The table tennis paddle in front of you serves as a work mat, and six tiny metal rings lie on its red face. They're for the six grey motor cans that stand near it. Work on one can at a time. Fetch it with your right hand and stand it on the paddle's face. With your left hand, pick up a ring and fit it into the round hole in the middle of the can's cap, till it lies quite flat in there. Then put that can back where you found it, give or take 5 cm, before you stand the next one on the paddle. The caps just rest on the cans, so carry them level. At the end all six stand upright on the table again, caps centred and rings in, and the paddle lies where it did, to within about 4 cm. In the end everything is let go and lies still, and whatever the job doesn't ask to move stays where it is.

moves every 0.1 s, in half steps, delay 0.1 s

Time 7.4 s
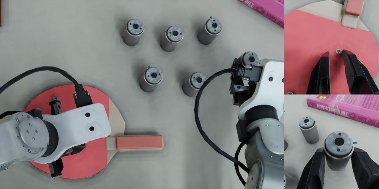C573 R574669314503542591600502496031e562655229 L509681280549586515529501404016e448634254

R496498502 L500506498
R496498502 L500506498
R496498502 L500506498
R496496504 L500506498
R496496504 L498506498
R498496504 L498506498
R498496504 L500506498
R498496504 L500506498
R498498502 L500506498
R498498502 L500506498
R498498502 L500506498
L498506498
L498506498
L500506498
L500506498
L500506498
R498476502502500500507 L500506498498498500495
R496454500 L500506498498498500495
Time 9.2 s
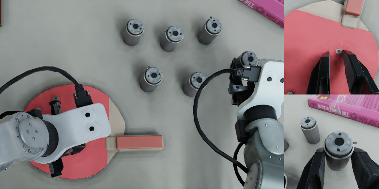C573 R573668314503541591600502496031e562654230 L509681280549586516529501404014e448634254

R480442493500490500500 L498506496498500500495
R465444483500480500500 L500506494498500500495
R453466479500468500500 L501506492498500500495
R447480478500458502500 L501506492496500502495
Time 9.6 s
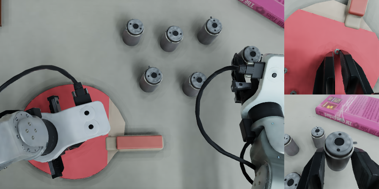C573 R569659313494540591600501506031e565652230 L508681281549586517530502405007e448634254

R453494479498456502500 L501490490496502502495
R451494482500452502500 L501474492496502502495
R457498483500454502500 L494456498496502500507
R461502483500454502500 L489442509
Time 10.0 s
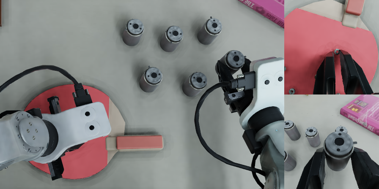C573 R560658310470541586595501533031e569649228 L508678280548586516530501404007e448632254

R461500483500454502500 L481444517
R463500483500454502500 L479448518
R463502481500456502500 L476456520
R463502481500456502500 L478462522
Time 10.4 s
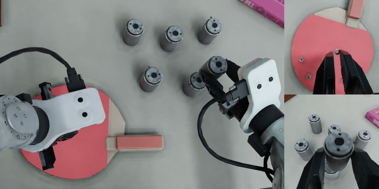C573 R552658307446541574581502558031e573646228 L504670283548586515529501404007e446626255

R459498481500456500500 L478466522
R459498479500456500500 L478470522
R448500474500468500500 L478472520
R438500471500482500500 L482474521
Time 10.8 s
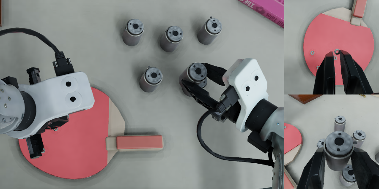C573 R543658303429540557563502577031e573644230 L501665286548586514529500404007e444621255

R453498479500492500500 L489482515
R452498476 L489484513
R444498474 L489482513
R453496479 L491484513
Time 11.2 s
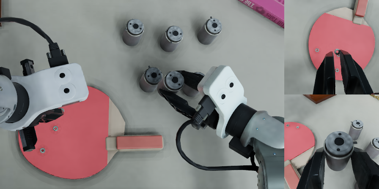C573 R533658299427540555560501580031e572646229 L499663288549586514528499404007e444619255

R451496478 L491486511
R448500476 L491486511
R434500469 L491486511
R436502469 L493488510
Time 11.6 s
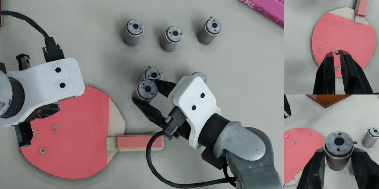C573 R523657295426539555560501580031e569649228 L498661289549586514528499404007e443617255

R440504470 L495490508
R442504472 L495492508
R446510474 L497492508
R452518476 L497492508
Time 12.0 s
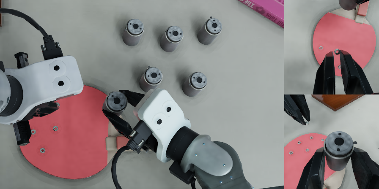C573 R513658290426539555560502580031e565653228 L498661289549586514528499404007e443617255

R463530483 L498492506
R475538488 L498492506
R486542495 L498492506
R492542497 L498492506
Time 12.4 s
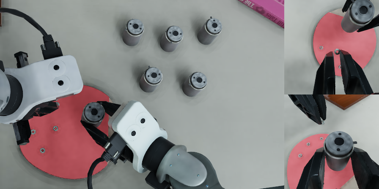C573 R507663287426540554560502580031e563655226 L498661289549586514528499404007e443617255

R498540500 L506492494
R500536502 L515492483
R502530502 L522492474
R500526500 L522494472
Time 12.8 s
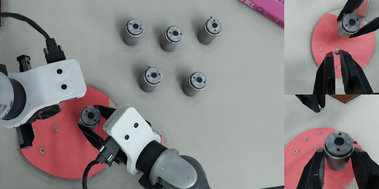C573 R507669288427540555561502580031e562656223 L500661287548586514529500404007e444618256

R500518498 L513494483
R500514498 L513494487e502492502
R500512498 L513494489e500488502
R500512498 L513496487
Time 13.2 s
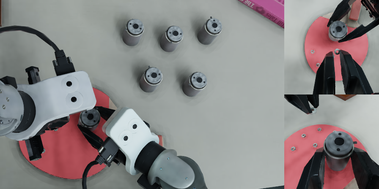C573 R507671288427540555561501580031e562656222 L503661284548586515529500404007e445619256

R500510498 L511500489
R500508498 L513502489
R500508498 L509500493
R500508498 L506500498e500490500
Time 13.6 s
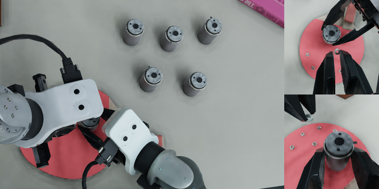C573 R507672288427540555561501580031e562656222 L505662282548586515529500404007e446619256

R500508498 L504502502e498488500
R500506498 L506504502
R500504498 L504504504
R500504496498500500514 L502498504
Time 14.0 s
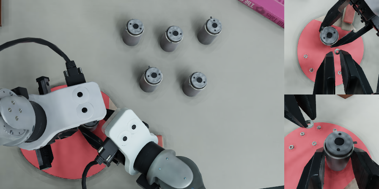C573 R507672288427540555561501580031e562656222 L506663282548586514528500404007e446618257

R500504496498500500514 L500496504
R500504496498500500508 L500496504
R502506496 L500496504
R502506498 L500496504
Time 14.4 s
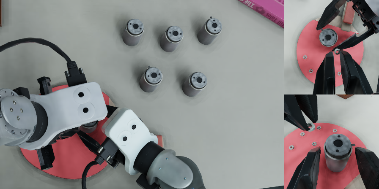C573 R507672288427540555560501580044e562656222 L506663282548586514528500404007e446618257

R502506498 L500496504
R502508498 L500494504
R502508498 L500496504
R502508496 L500496504
R502508496 L500496502
R502508498 L500494504
R502508498 L500494504
R502508498 L500496502
R502508498 L500496504
R502508498 L500494502
R502506498 L500496504
R502506496 L500494502
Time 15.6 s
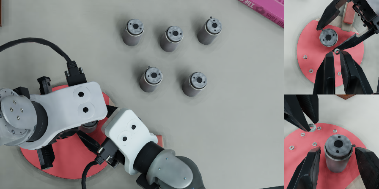C573 R507672288427540555560501580044e562656222 L506663282548586514528500404007e446618257

R502504498 L500494502
L500494502
L498494504
L500494504
L508502507
L513506511
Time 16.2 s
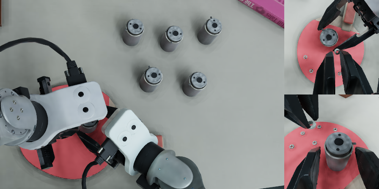C573 R507673288427540555560502580044e562656222 L506663282548586514528500404007e446619257

L513506513
L507506515
L507506513
L509506511
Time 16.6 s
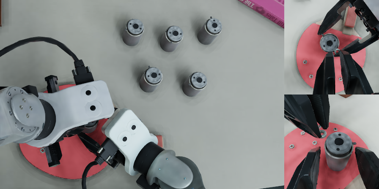C573 R507673288427540555560502580044e562656222 L508665283548586514528500404007e448619258

L507506513
L505506512
L503504512
L501502510
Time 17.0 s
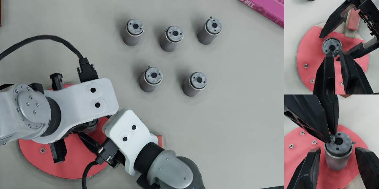C573 R507673288427540555560502580044e562656222 L510667285548586514529500404007e450620258

L499500508
L500498506
L500496504
L500496502
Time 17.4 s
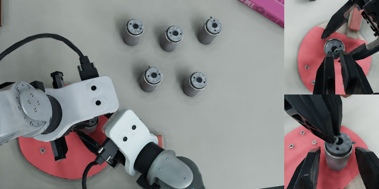C573 R507673288427540555560502580044e562656222 L510667285548586514529500404007e450620259

L500496504
L500496502
L500496502
L500496504
L500496502
L500496502
L500496504
L500496502
L500496502
L500496506
L501494508
L501494510
L501494510
L501496508
L501496508
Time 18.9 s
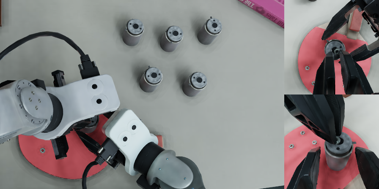C573 R507673288427540555560502580044e562656222 L510667286549586514529499404007e451620259

L500496506
L500496504
L500496504502498500514
L498498506502498500506
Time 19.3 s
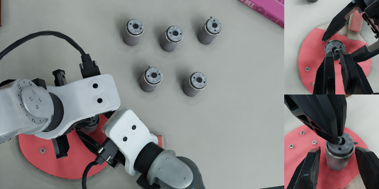C573 R507673288427540555560502580044e562656222 L510667286549586514528500404011e451620259

L498498504
L498498502
L498496502
L498496502
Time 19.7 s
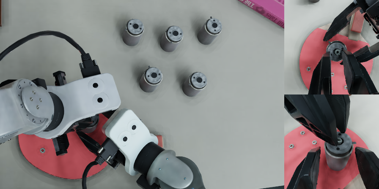C573 R507673288427540555560502580044e562656222 L510667286549586515529500404013e451620259

L498496502
R500500500500500500495 L498490502
R500500500500500500495 L498484502
R500500500500500500494 L498484502
R500500500500500500494 L500484502
R500500500500500500494 L500488502500500498495
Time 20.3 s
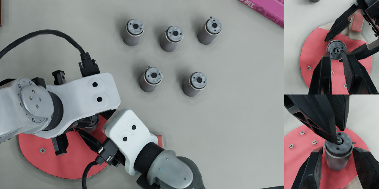C573 R507673288427540555560502580036e562656222 L510667286548586515529500404013e451620259

R500500498500500500494 L500490502500500498495
R500500500500500500494 L500492502
R500498500500500500494 L502494504
R500500500500500500494 L502498504
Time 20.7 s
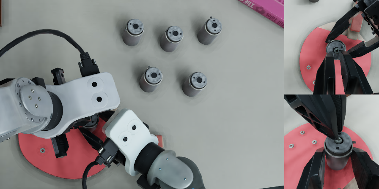C573 R507673288427540555561502580031e562656222 L510666286548586514529500404007e451620259

R498500500500500500495 L500502504
R498500500500500500507 L500506504
R500502500 L500506504
L498506504
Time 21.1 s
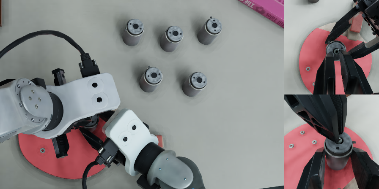C573 R507673288427540555561502580031e562656222 L510667286549586514529500404007e451620259

L498506502
L496506500
L494506500
L494506500500498502495
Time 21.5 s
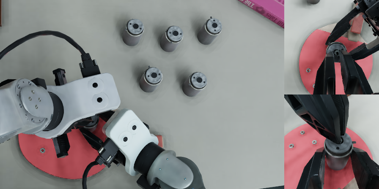C573 R507673288427540555561502580031e562656222 L511667286550585515529500404007e450620259

L492506499500498504495
L492506499500498504495
L492506499
L494506500
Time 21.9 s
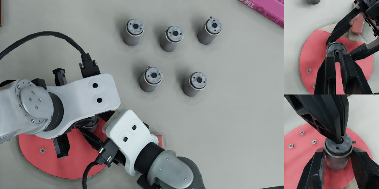C573 R507673288427540555561502580031e562656222 L511667286550585515529501404006e450620259

L494504500498498502507
L496494500
L496482500
L486480497
L478480494
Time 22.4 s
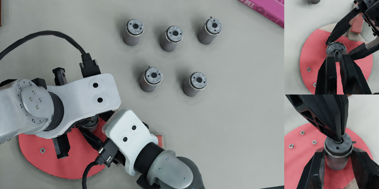C573 R507673288427540555560502580031e562656222 L510667286548586515529500404003e450620259

L484484497500500500507
L488486495
L500500500
L500500500500500500507
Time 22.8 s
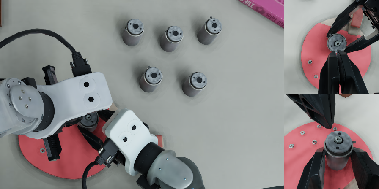C573 R507673288427540555560502580031e562656222 L507665285548587515529500404000e448619258

hold
L496496504
L498496504
L504492502
L510488501
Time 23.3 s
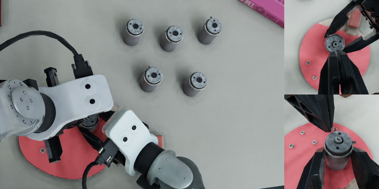C573 R507673288427540555560502580031e562656222 L508666285548587514529500404000e449619258

L512490503
L510494507
L503496508
L501498508
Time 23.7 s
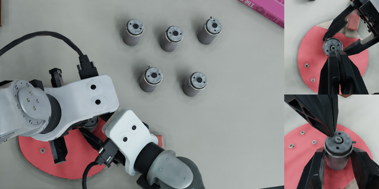C573 R507673288427540555560502580031e562656222 L509666285548587513529499404000e450619259

L502500506
L502502506504498498500
L500504504
L500504504
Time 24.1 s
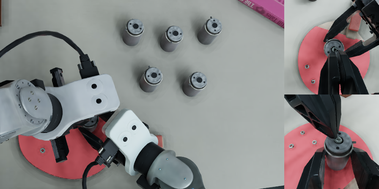C573 R507673288427540555560502580031e562656222 L510667285548586514529499404000e450620259

L500504504
L498506504
L498506506
L497506508
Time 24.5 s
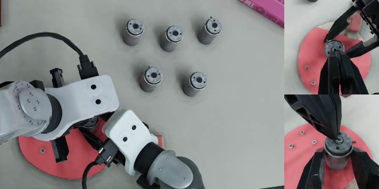C573 R507673288427540555560502580031e562656222 L510667285549586514529499404000e450620258

L497506510
L497504512
L497504514
L499506518
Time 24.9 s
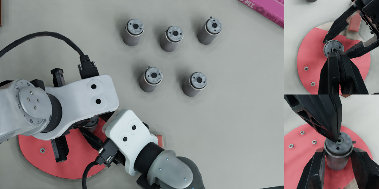C573 R507673288427540555561502580031e562656222 L510667285550586513528498404000e450620259

L499506518504496502500
L497506520506496502500
L495506516506494502500
L495506514506494502500
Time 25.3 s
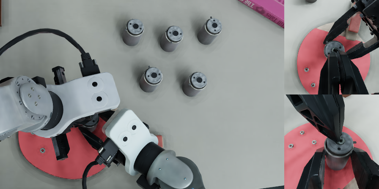C573 R507673288427540555561502579031e562656222 L510667286550586512527497404000e451620259

L493494510506494502500
L494482506506496502500
L484480503504496502500
L478480496
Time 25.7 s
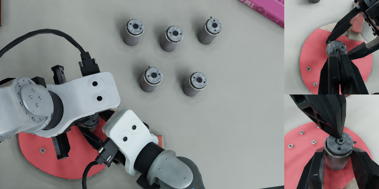C573 R507673288427540555561502579031e562656222 L509667287548586515530500405000e450620259

L486484495
L488486495
L488486495
L488488495
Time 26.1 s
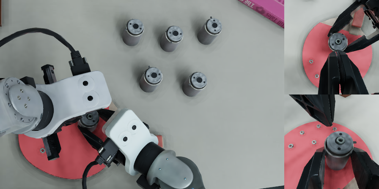C573 R507673288427540555561502579031e562656222 L506665286548586516530501405000e448619258

L490488495
L488488495
L488488497
L490490495
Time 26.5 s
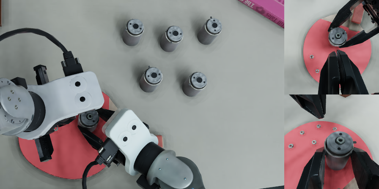C573 R507673288427540555561502579031e562656222 L504664285548586516530501405000e446618257

L494492498
L494492498
L498492500
L498492500
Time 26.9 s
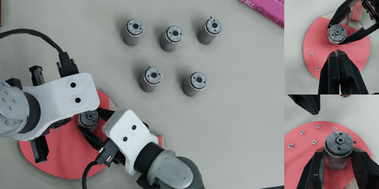C573 R507673288427540555561502579031e562656222 L503663285548586516530501405000e445618256

L500494500
L500494500
L500494502
L500494502
L500494502
L500494502
L500494502
L500494502
L500494502
L500494502
L500496502
L500496502
L490510501502498500514
L480524501502498500513
L476534498502500500508
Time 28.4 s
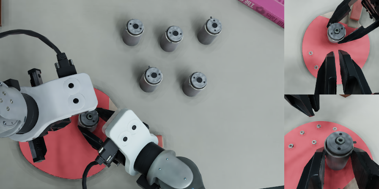C573 R507673288427540555561502579031e562656222 L502665284548586515531499405013e443618255

L476534500
R500478500 L480532501
R500456500 L482532501
R510430505502508500500 L486528501
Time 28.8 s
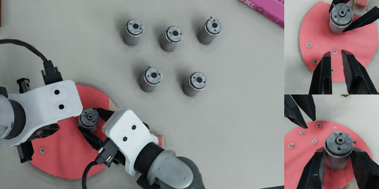C573 R508673287428544553561503579031e562656223 L498672284548586515531500405013e440621253

R515406515508514505500 L488522501
R517418515508514505500 L490514501
R537444521506518504500 L492512503
R558462528506526502500 L494512502
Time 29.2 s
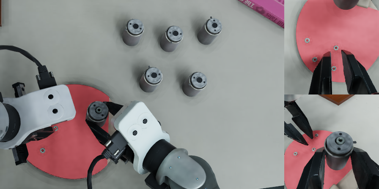C573 R511662289432543559567503574031e562656226 L496675284548586515530500405013e439623251

R562468533508528503500 L496512502
R568474533508530503500 L496512504
R572478535508534503500 L496510504
R562480533508530503500 L498508504
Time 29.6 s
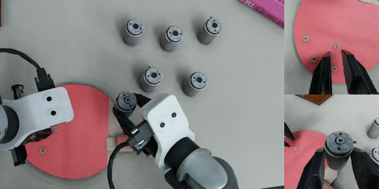C573 R524660293444543571579502561031e562655225 L496678283548586515530500405013e439624251

R564482535506532502500 L498506502
R571484537506536502500 L500504502
R558484530506530502500 L498504502
R562482533508532501500e502498502
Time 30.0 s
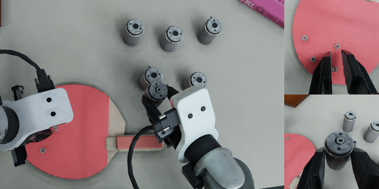C573 R535660297458543580589504545031e562656224 L496678283548586515530500405013e439625251

R570482535508536501500e502498506
R556482530508528501500
R558478532510528501500
R566480535510532501500
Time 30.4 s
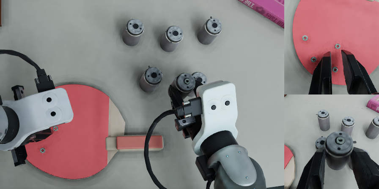C573 R545661301473544585596502529031e562656225 L496679284548586516530501405013e439625251

R554480530510526501500
R558480530508526501500
R566478533508528499500
R577478538508532499500
